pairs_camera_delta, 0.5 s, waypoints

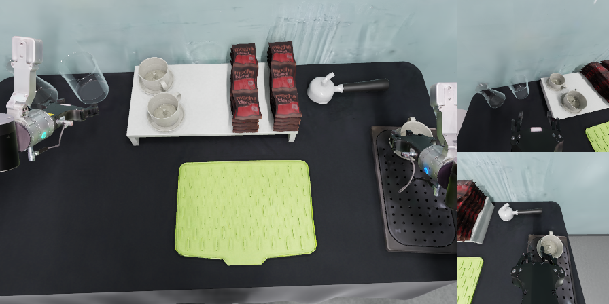R 395 -37 845, 1 -36 93, 100 -1 -2, 25. L -334 -102 823, 12 -36 93, 99 13 -8, 69. Camera 862, -2 -44 -90

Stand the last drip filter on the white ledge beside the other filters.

R: position x=+15 y=-1 z=+3 rotation rx=-0.1 ry=+0.4 rz=+0.4 grip=+1 | L: position x=+0 y=+0 z=+0 rotation rx=+0.0 ry=-0.1 rz=+0.0 grip=+1
